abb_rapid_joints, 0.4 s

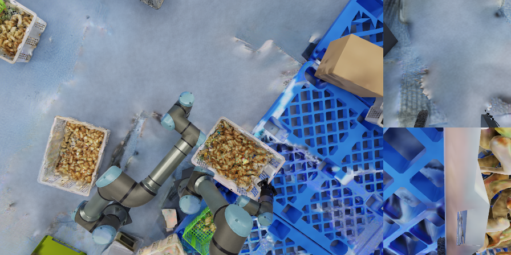R joints -45 -74 139 -164 -62 -78, -116 -726 302, 23 -42 -88, 82 57 -5, 16. L joints 29 -32 42 -72 -101 0, 415 -332 342, -39 32 -87, 81 57 -15, 48. Camera 549 -442 1749, -13 3 -99, -34 -94 1
T_ROB_R: MoveAbsJ [-45.2,-73.5,139.0,-164.4,-62.4,-78.0], vmax, fine, tool0;
T_ROB_R: g_MoveTo 15.9;
T_ROB_L: MoveAbsJ [29.1,-31.6,41.9,-72.4,-101.2,-0.3], vmax, fine, tool0;
T_ROB_L: g_MoveTo 48.3;

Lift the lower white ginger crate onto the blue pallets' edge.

T_ROB_R: MoveAbsJ [-45.7,-73.0,137.9,-164.2,-62.5,-78.4], vmax, fine, tool0;
T_ROB_R: g_MoveTo 0.0;
T_ROB_L: MoveAbsJ [30.5,-31.9,42.0,-72.2,-100.5,0.9], vmax, fine, tool0;
T_ROB_L: g_MoveTo 47.9;
